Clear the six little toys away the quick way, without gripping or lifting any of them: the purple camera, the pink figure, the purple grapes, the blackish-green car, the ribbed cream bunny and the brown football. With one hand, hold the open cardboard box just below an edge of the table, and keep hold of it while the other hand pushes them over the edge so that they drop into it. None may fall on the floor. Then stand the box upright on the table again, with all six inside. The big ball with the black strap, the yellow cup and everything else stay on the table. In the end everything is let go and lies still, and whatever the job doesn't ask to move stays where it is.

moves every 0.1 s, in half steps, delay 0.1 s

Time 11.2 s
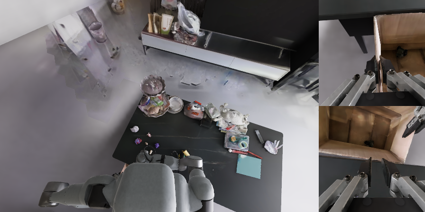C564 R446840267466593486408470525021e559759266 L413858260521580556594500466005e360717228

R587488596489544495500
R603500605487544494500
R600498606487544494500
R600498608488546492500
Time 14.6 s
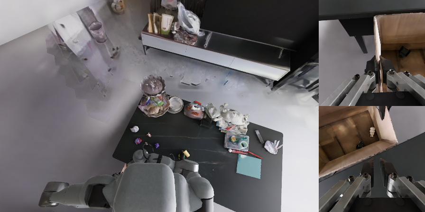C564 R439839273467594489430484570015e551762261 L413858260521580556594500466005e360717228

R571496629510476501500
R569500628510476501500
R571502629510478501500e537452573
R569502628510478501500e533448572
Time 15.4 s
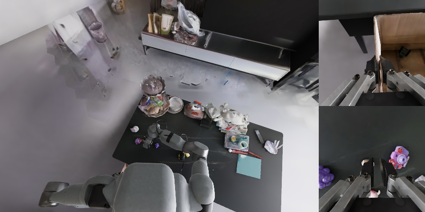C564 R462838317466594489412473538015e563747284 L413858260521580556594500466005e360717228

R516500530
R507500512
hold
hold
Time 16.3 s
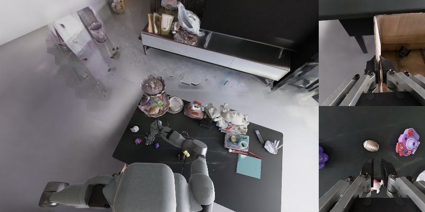C564 R466845327467594491410471532015e561745287 L413858260521580556594500466005e360717228

R491514460
R477502429
R471502406
R465502390
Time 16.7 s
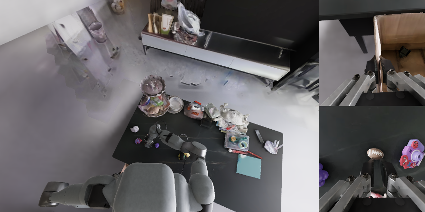C564 R463848319467594491410472533015e561748284 L413858260521580556594500466005e360717228

R463500391
R466500394
R467500392
R467500392
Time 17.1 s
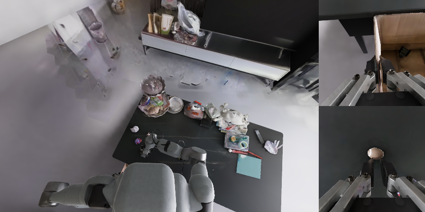C564 R456848299467594491410472533015e562753277 L413858260521580556594500466005e360717228

R467500392
R463498391
R463498391
R463498391
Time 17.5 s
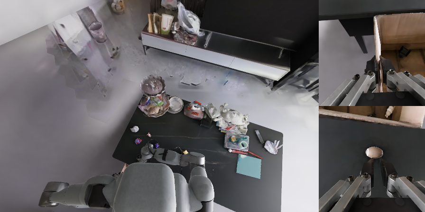C564 R450848280467594491410472533015e560757270 L413858260521580556594500466005e360717228

R465498392
R477474429
R490450464
R513442518498504499500
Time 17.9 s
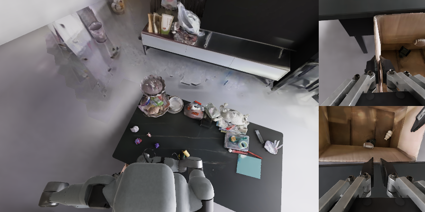C564 R445846263468594490410472532015e558759265 L413858260521580556594500466005e360717228

R535448545498508499500
R561470584498512499500
R574484596498510499500
R585494610499510498500
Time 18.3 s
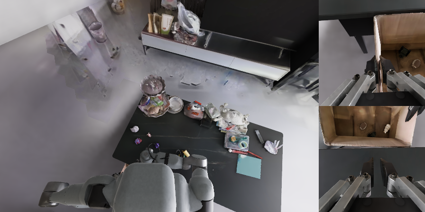C564 R454838273468594489411474538015e565756268 L413858260521580556594500466005e360717228

R581494607498510499500
R583498609498512499500
R587502611499512498500
R587502611499510498500
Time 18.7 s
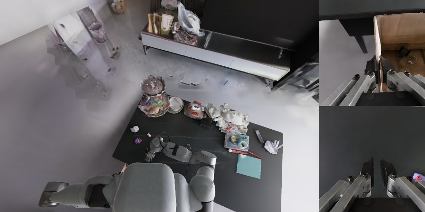C564 R470837294467594489414475544015e577750272 L413858260521580556594500466005e360717228

R587500611499510498500
R585502608499512498500
R582502605499512498500
R564502579499508498500
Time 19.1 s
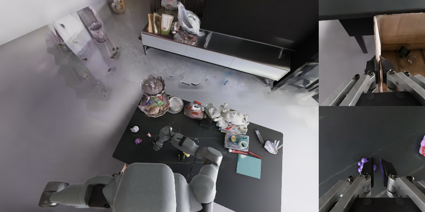C564 R486837314467594489417477550015e583744275 L413858260521580556594500466005e360717228

R546500557501506498500
R520500525
R508500509
hold
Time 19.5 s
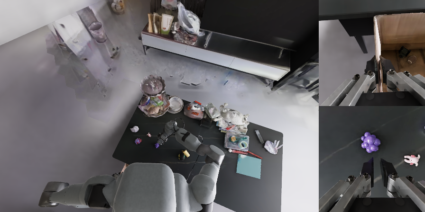C564 R494837324468594490418478553015e584742278 L413858260521580556594500466005e360717228

hold
R501522502499500502509
R503544503499500502509
R506556495499502498506
R501554488
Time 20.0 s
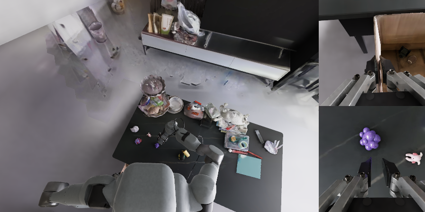C564 R494842325467594491419476553022e583743277 L413858260521580556594500466005e360717228

R489532474
R484514462
R457504431
R442502406
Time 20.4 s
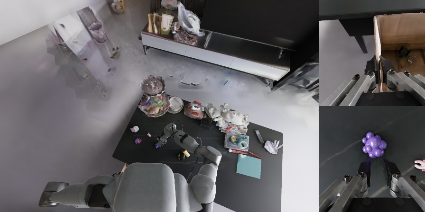C564 R492847321468594491419477554023e581745275 L413858260521580556594500466005e360717228

R431502386
R429500386
R430498388
R432498389e476534453
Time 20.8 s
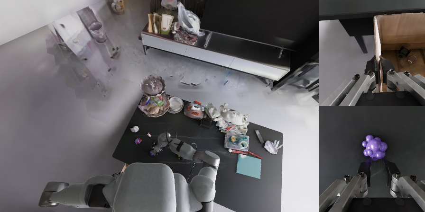C564 R480847302468594492419477554023e579750269 L413858260521580556594500466005e360717228

R433498387e472536452
R429498388
R432498391
R433498387
